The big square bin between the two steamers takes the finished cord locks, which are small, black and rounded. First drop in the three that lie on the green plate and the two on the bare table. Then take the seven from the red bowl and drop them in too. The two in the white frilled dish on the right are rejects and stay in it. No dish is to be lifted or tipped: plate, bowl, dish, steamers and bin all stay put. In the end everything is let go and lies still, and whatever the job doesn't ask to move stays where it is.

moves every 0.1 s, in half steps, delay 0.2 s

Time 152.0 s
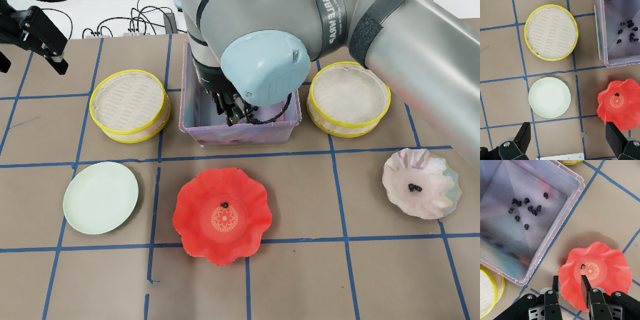C565 R490631331500600500558499419032 L419593331500600500600500491089

hold
R498508499500502500500
R491534496500510500500
R483570489500520500500
R473614481500534500500
R468658466500546500500
R465690450500556500500
R468712432500564500500
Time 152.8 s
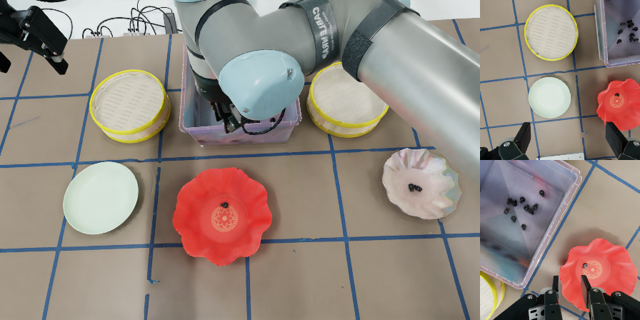C565 R487639329500600500550500413032 L419593331500600500600500491089

R472722417500568500500
R481720403500570500500
R490708398500568500500
R498684399500562500500
R503652407500552500500
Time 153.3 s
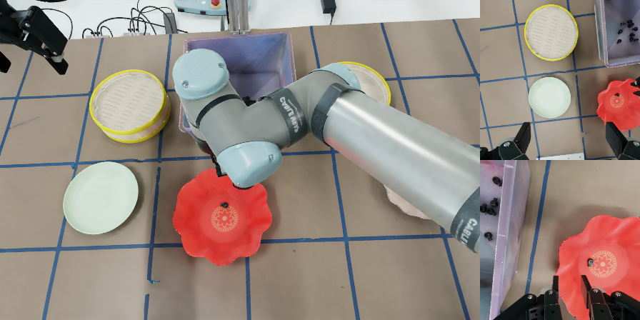C565 R483674316500600500515500401032 L419593331500600500600500491089

R506612427500538500500
R506574451500524500500
R502544471500514500500
R501524485500508500500
R500514494
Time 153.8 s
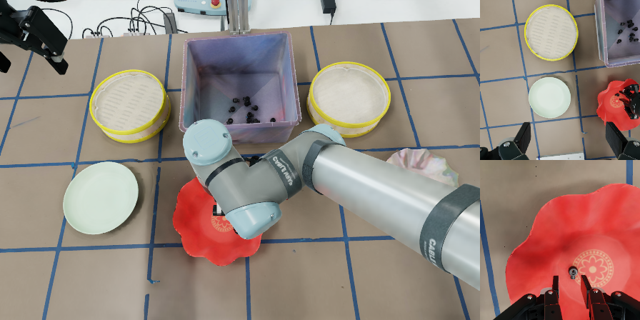C565 R483689306500600500496500400032 L419593331500600500600500491089

R501508498
R500506500
R500504500
hold
hold
